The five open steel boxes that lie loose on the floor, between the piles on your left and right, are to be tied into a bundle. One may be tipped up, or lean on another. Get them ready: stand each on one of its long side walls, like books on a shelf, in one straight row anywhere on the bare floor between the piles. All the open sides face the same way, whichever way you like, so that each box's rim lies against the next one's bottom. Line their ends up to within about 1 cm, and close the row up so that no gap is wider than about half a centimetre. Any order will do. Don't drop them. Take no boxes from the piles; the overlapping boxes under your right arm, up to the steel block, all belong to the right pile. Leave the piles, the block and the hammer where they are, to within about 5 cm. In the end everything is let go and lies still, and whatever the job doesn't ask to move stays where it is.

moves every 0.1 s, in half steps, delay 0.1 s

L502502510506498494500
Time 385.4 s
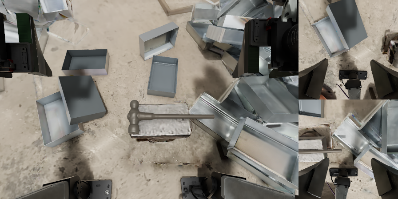C564 R566566301500589545600500501087 L433564298497587549600500505087

L502504518513498489500
L501516525520494478500
L501520525526490471500
L499522522532488465500
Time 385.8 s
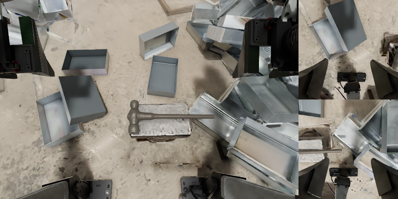C564 R566566301500589545600500501087 L431568300500587550600495508087

L500524523539486460500
L497528522540484458500
L496530523540484458500
L496530523540486458500
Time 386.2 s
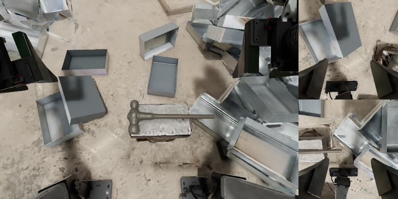C564 R566566301500589545600500501087 L429577299509581559596477518087

L496530523541486460500
L494530519541488460500
L494528517541488462500
L492526513543488461500
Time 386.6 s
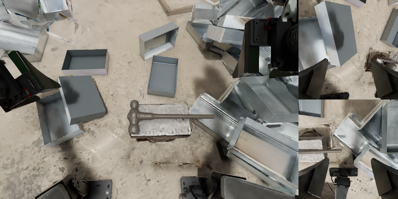C564 R566566301500589545600500501087 L426589299516571569586456525087

L493526511543488461500
L492524507544488463500
L491522503543488465500
L490522497541488466500
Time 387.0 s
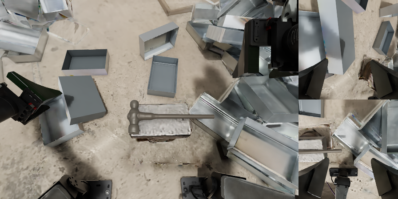C564 R566566301500589545600500501087 L423601298520558579571436528087

L492518495540490469500
L496502499534496477500
L499498498528498483500
L501498497522500485500
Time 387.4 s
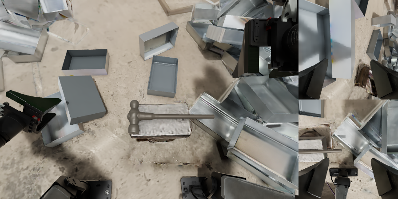C564 R566566301500589545600500501087 L421608295519544588558423526087

L504510492517498483500
L505512492513500483500
L507502495512502487500
L507498495509502490500
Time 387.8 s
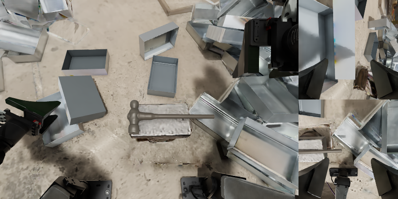C564 R566566301500589545600500501087 L420611294519539590552418524087

L509500495507502491500
L512504491504502488500
L511508490503502486500
L511510490503500486500
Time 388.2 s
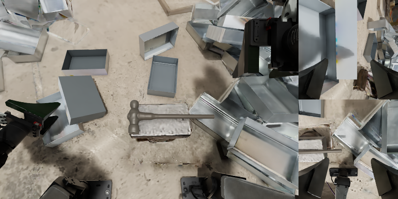C564 R566566301500589545600500501087 L419612293518538591550417524087

L512506491504502488500
L512500493505504490500
L509494497506504494500
L510494498506504494500
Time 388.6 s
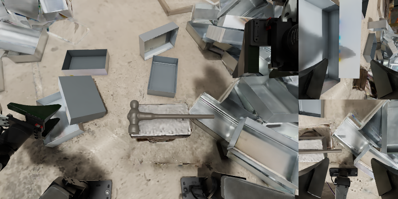C564 R566566301500589545600500501087 L420614292518538591547416526087

L512492498506504494500
L512494498506504494500
L509494497504504494500
L506496498
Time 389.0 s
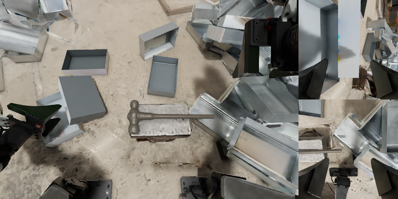C564 R566566301500589545600500501087 L420614292520536591546415524087

L504496499
hold
hold
hold
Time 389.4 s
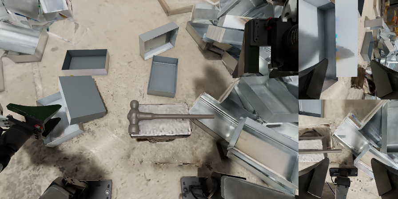C564 R566566301500589545600500501087 L421613292521534592546414522087

hold
L493502515501494502500
L485504529502490506500
L487512547503490508500
L490518561501490508500
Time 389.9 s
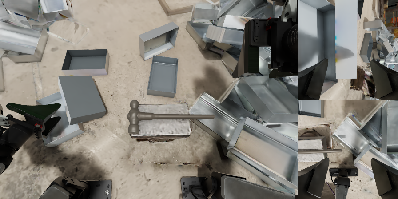C564 R566566301500589545600500501087 L421614293520533592545413522087

L494518566501492508500
L490514561503490508500
L487508552503490509500
L488508543503490509500
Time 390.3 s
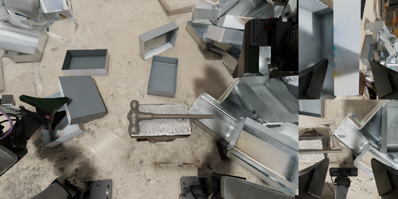C564 R566566301500589545600500501087 L423617301522534591544413522087

L492506537503492509500
L493508532503492508500
L493508528501492508500
L496510523500494506500
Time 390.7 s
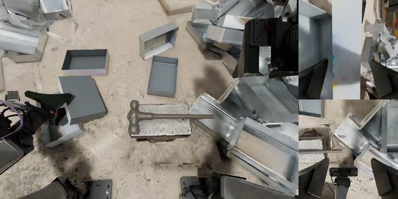C564 R566566301500589545600500501087 L424619305521534592544413522087

L499510520500496506500
L501512519499496504500
L500510517500496506500
L495506517500496506500
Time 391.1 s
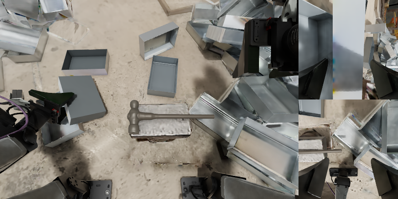C564 R566566301500589545600500501087 L425620307522535591543413523087

L496502512500496506500
L495502510500496506500
L495500510500496506500
L495500510500496506500
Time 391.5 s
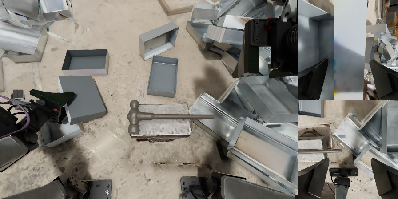C564 R566566301500589545600500501087 L425621308522535591543413523087

L497500510502498506500
L496498508
L498498505
L497498503
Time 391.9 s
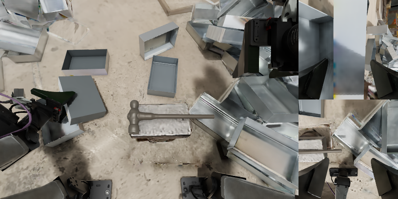C564 R566566301500589545600500501087 L425621309520535591544414524087

hold
hold
hold
hold
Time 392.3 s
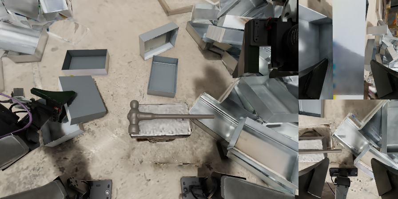C564 R566566301500589545600500501087 L424621309520535592545414523087

L499500498500500500460
L499500498500500500460
L507494489496502495460
L511488479491504493460
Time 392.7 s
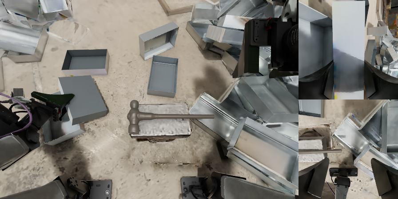C564 R566566301500589545600500501087 L424621309519535592545414524051

L514468467490504491460
L513450459492506490460
L498424467501504497490
L486402479511504507490
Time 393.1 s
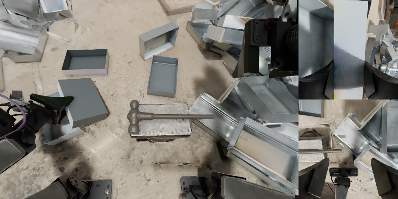C564 R566566301500589545600500501087 L425620305519540590542414529050

L489412493515506507490
L499432498515508505490
L508456499511510500490
L508464499508510499490
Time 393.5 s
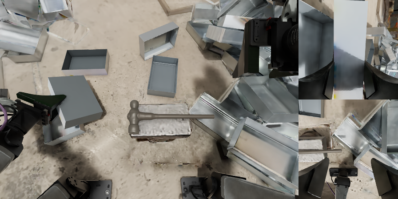C564 R566566301500589545600500501087 L422613303516540590544415529050

L507460502511510500490
L503456503513510502490
L502458506514508503490
L501466504512506504490
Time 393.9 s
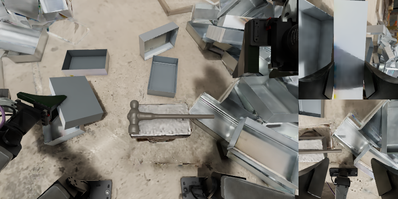C564 R566566301500589545600500501087 L423611303518539590544414528050

L503482501507504502490
L501494502
hold
hold
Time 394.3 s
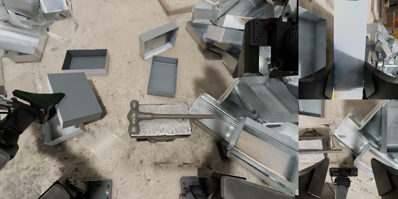C564 R566566301500589545600500501087 L424608303521535591545414523050

L496500501
L496500501
L496500501
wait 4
L496496501490492497490
L497490503483486494490
L489466510475476494490
L485446512468470495490
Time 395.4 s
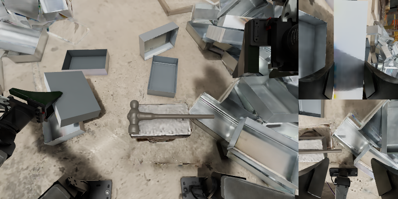C564 R566566301500589545600500501087 L422606304519536591545414525050

L469438520464464500490
L450444520460458506490
L437470519455454506490
L429494515451452505490
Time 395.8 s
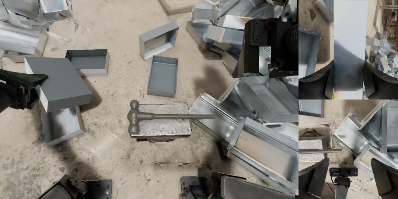C564 R566566301500589545600500501087 L416589310502544590546420539050

L448526504458462501490
L448532502456462501490
L446522503456460503490
L433504514454456508490
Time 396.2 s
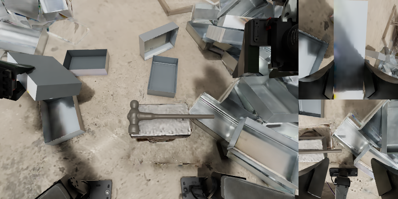C564 R566566301500589545600500501087 L407587313487558580540429558050

L426496514456454514490
L430502506454452515490
L434512500452452513490
L437518495449452512490
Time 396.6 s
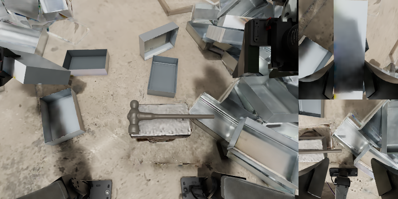C564 R566566301500589545600500501087 L397581319470569566532442575050

L438520493450450514490
L438520488449450517490
L441520483449452518490
L437524480447452519490
